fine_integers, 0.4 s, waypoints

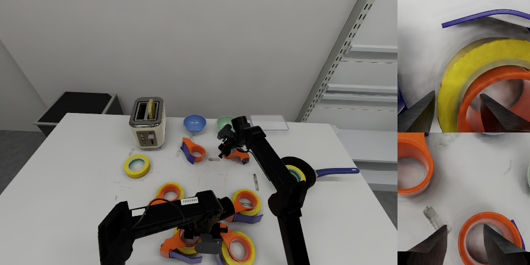R 538 -70 87, 44 37 -82, 77 -62 13, 37. L 148 25 31, -10 5 -99, 2 100 5, 44. Camera -65 38 802, 70 2 -72, 4 -100 2
53812,-6999,8661,-25643,-12871,-8869,3667,14780,2543,3083,-247,-30411,-736,4388

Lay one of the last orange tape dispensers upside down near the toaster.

53473,-7498,5154,-25172,-13632,-8171,3608,15288,2594,7537,188,-29997,-289,4428
